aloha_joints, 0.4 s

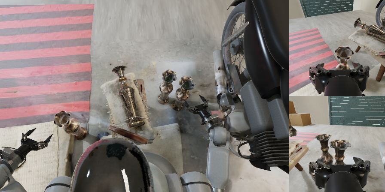R joints -78 65 52 102 17 -20 -34, 507 -365 365, 89 28 -36, 30 -95 0, 97. L joints 94 -70 -91 -113 -4 27 75, 306 470 422, 76 -28 -59, -37 -93 -3, 97. Camera 43 -43 1472, 40 -3 -92, -3 -100 1
[1.642, -1.225, -1.584, -1.971, -0.068, 0.477, 1.308, 1.00, -1.354, 1.133, 0.901, 1.773, 0.297, -0.341, -0.588, 1.00]

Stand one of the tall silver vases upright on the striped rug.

[1.642, -1.225, -1.584, -1.971, -0.068, 0.477, 1.308, 1.00, -1.309, 1.130, 0.875, 1.726, 0.291, -0.320, -0.588, 1.00]
